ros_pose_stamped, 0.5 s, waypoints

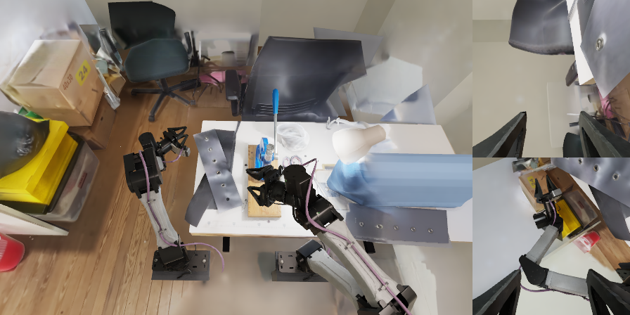R 215 -19 279, 50 75 -43, -57 -9 -82, 60. L 535 265 77, 73 -67 -11, -8 8 -99, 49. Camera -93 18 984, 48 1 -88, 1 -100 -1
right_pose: {position: {x: 0.2148, y: -0.0195, z: 0.2785}, orientation: {x: -0.738, y: 0.412, z: -0.040, w: 0.532}}
right_gripper: {position: 0.0602}
left_pose: {position: {x: 0.5352, y: 0.2655, z: 0.0765}, orientation: {x: -0.299, y: 0.683, z: -0.611, w: 0.267}}
left_gripper: {position: 0.0492}

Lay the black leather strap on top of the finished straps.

right_pose: {position: {x: 0.2149, y: -0.0195, z: 0.2787}, orientation: {x: -0.738, y: 0.412, z: -0.040, w: 0.532}}
right_gripper: {position: 0.0598}
left_pose: {position: {x: 0.5305, y: 0.2609, z: 0.0092}, orientation: {x: -0.244, y: 0.667, z: -0.663, w: 0.234}}
left_gripper: {position: 0.0500}
